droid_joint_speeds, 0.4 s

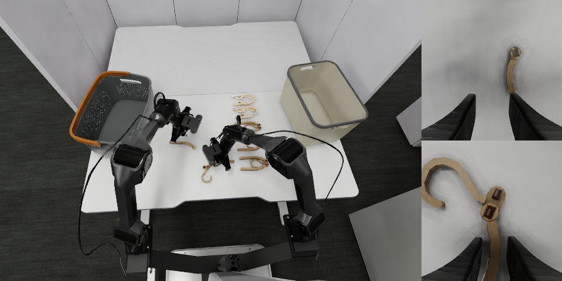R joints 35 127 -82 25 49 -89, 300 1 20, -14 31 -94, 94 35 -2, 24. L joints -19 119 -94 -9 59 98, 417 120 111, 12 -19 -97, -89 42 -19, 32. Camera -117 46 993, 48 -3 -88, -6 -100 0

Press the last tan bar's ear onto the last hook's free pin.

[0.00, -0.02, 0.00, 0.00, 0.02, 0.01, 0.76, 0.00, 0.00, 0.00, 0.00, 0.00, 0.00, 0.68]
